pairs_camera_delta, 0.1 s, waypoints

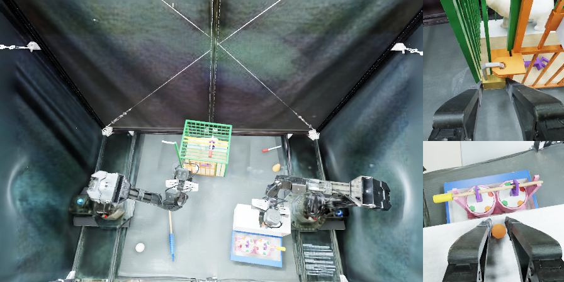R 219 354 1001, -19 92 36, -97 -23 9, 15. L -130 155 1199, 10 -56 82, 99 13 -3, 28. Camera 1234, 2 -44 -90

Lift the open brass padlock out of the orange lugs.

R: position x=+0 y=+0 z=+0 rotation rx=+0.4 ry=+0.2 rz=-0.1 grip=-5 | L: position x=+0 y=-7 z=-14 rotation rx=+0.2 ry=+0.0 rz=-0.6 grip=-28
